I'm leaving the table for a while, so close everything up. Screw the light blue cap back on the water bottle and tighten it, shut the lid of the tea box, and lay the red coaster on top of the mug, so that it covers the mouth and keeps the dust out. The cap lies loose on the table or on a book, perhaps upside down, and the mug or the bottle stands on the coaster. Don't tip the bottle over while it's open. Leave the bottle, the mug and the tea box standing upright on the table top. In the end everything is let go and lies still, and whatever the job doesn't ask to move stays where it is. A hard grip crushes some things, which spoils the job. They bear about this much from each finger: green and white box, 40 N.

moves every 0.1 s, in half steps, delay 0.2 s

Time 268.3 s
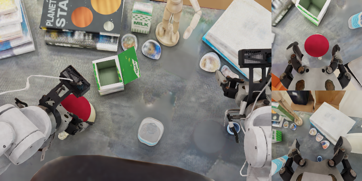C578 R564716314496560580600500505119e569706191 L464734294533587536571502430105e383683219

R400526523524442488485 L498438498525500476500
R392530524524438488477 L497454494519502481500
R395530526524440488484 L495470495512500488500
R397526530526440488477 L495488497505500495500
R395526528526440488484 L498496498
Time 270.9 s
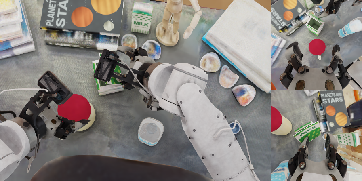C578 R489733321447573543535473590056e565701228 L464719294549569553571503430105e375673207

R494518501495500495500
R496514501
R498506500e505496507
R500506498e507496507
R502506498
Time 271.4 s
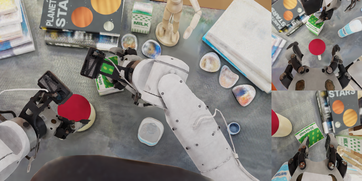C578 R486736321449577540534475591056e560700232 L464719294549569553571503430105e375673207

R502506498
R502506498
R502504498
R502504498
R502504500
R502504500
R502504500
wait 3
R507476495
R515448490
R554446484498506498500
R594460478494512499500
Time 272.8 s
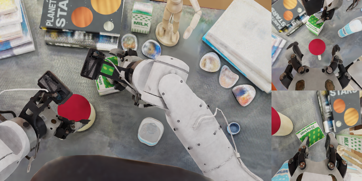C578 R487734320451578538533476591056e562700232 L464719294549569553571503430105e375673207

R619494474490516498500
R623512473488518498500e581494459
R622522465486522498500e586490455
R624522461487524496500
R616520450487526496500
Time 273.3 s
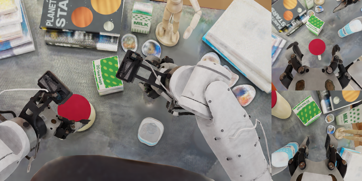C578 R512731312457583536543484589056e576699225 L464719294549569553571503430105e375673207

R615520444485528496500
R610520437485530496500e581466431
R609520435487534496500e584454430
R611518431487532494500
R607518429485532494500
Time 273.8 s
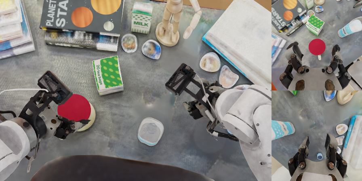C578 R541738298469589533564494576056e593695209 L464719294549569553571503430105e375673207

R594516439487528496500
R579514447489524496500e551442450
R555508463493518497500e544446469
R541504476497512496500
R517500489500506500500
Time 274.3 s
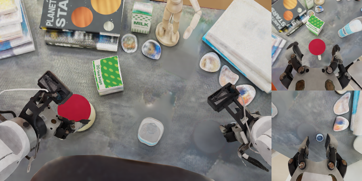C578 R565743282481594528582499558056e607684193 L464719294549569553571503430105e375673207

R504496499
R497494505
R497494507
R497494507
R497494507
R499494504
R498496502
hold
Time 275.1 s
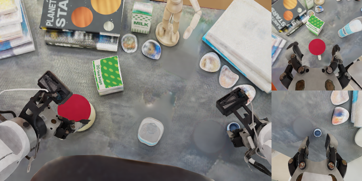C578 R568744280483595528584499554056e610680191 L464719294549569553571503430105e375673207

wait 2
R498512500
R498526502
R500540500
R498544500
R498536500e499504506
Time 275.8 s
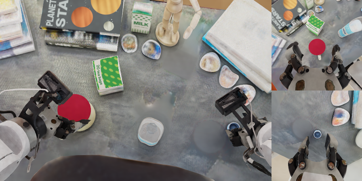C578 R568746280483594529584499555056e609681191 L464719294549569553571503430105e375673207

R500528498e501500506
R504518499
R504514499
R500508500500500500462
R500504500500500500462
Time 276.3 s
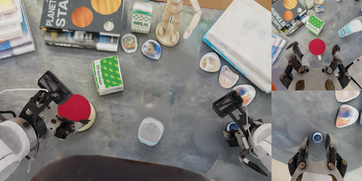C578 R568753280483594528584499554056e608682191 L464719294549569553571503430105e375673207

R500502500500500500475
R502502500498500500488
R502502500498500500488
R502502500500500498488
R500502498
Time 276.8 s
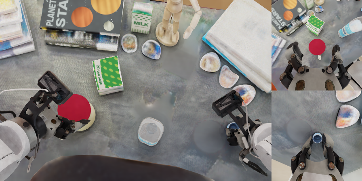C578 R568754280482594528584499554031e608682191 L464719294549569553571503430105e375673207

hold
hold
hold
R486480504504508514490 L514488498508512497494
R473462510510514527490 L528474498515526494494
R465434522518522540490 L540458498523540488484
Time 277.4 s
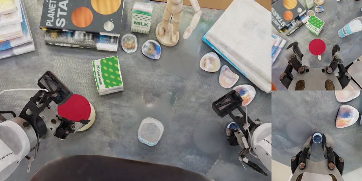C578 R567753280481594529584500554031e608682190 L465719294551569552570503428104e375673207

R459418524524530549490 L550448498528550486487
R455412525524532551490 L551444500530552485481
R450416520522530553490 L551442504530552485487
R444412521525524557490 L551446504532552485483
R442410517527520559490 L552446506532552485489
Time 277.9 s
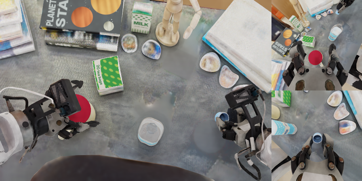C578 R555735286455573551589529536031e604682180 L478706292578550538535515408080e372669213

R435408512529514558490 L550450507530552485487
R429408509529510558490 L550450511532552483492
R424408504531502558490e430538478 L547454513532552483493
R417408499533494556490e430540492 L545456513530552483500e538506603
R419412498533492556490 L543460516530552483500e536486616
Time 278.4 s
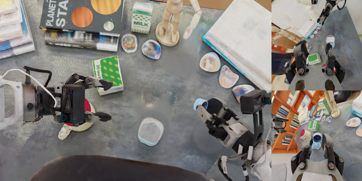C578 R537710290434526571567563539031e590689169 L492693291595531505491541409060e378675229

R417410500537490555490 L539468516532554485500
R427424499532490548490 L537470515526546486500
R437434499527492542490 L532472513523540488500e541456597
R458452502519494530490 L524480511517528493500e526452575
R470466503511496521490 L516490510512520498500
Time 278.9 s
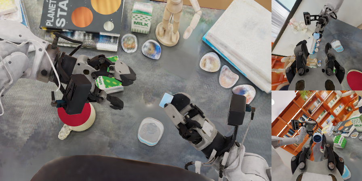C578 R516688288428472564529571564031e574699171 L502684293592520468462565434058e388674253

R488480504508500511490 L509496503506510499500
R498494502 L505498503
R505500503
R502498502
R502496502
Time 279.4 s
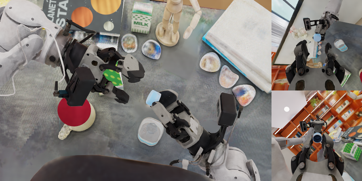C578 R511682288431458559518569570031e568702175 L505682294588521458457570444058e393668263

R502496502
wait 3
L511502492
L522506486
L533508477
L537508476e510496511
L531506479e506488513
L522508485
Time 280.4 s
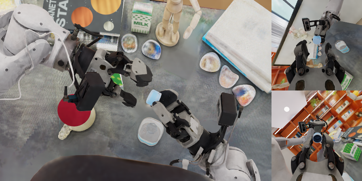C578 R511682288432458559519568570031e568702175 L510683292589521459457571444058e394670263

L515504492
L511502492
L505502495500502500461e499490508
L501500496500502500461e497488507
L498502502500500500474
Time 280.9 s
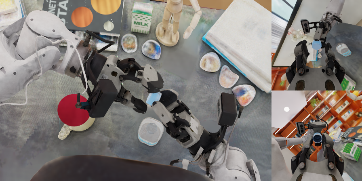C578 R511682288432458559519568570031e568702175 L515684288588521458457571444045e395669265

L498502502500498500486
L498502502500498500486
L498502502500500500486
hold
hold
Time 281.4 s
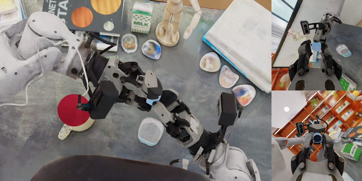C578 R511682288432458560519568570031e568702175 L515684288588521458457571444033e395668266

hold
hold
R502500500500500500530
R502500500500500500530
R500500500500500500521
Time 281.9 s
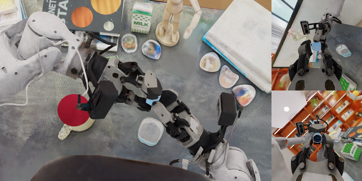C578 R511682288432458559519568570034e568702175 L515684288588521458457571444033e395668266

hold
hold
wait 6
R523508488497492492500 L492496503
R545514477496484484500 L485496506
R555542463509488464509 L484504502514502524490
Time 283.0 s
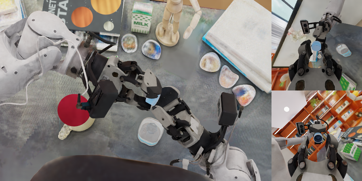C578 R512682288431458559518569570059e569701174 L514684289588521458457571444033e395667266

R551566452520492448509 L488514498525502547490
R541582453522498446515 L496506488532506552490e502428540
R534582456526502447511 L502510484532508554490e507376560
R530580457529506451516e565448474 L500514484535508555490
R527582451528502447511 L494520487537508559490
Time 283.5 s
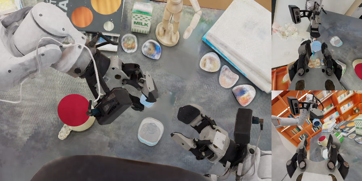C578 R522696277415480549535547581073e583695171 L512687288576553462435561456033e396655272

R517590451526500447516 L498520484535508559490e582318544
R514588459527502451511e495482466 L498522486537508559490
R491578483519502467509e501494492 L496528488537508559490
R470570501509500482500 L497534482535510557490e652370489
R465548509503500493500 L502548484530508548490
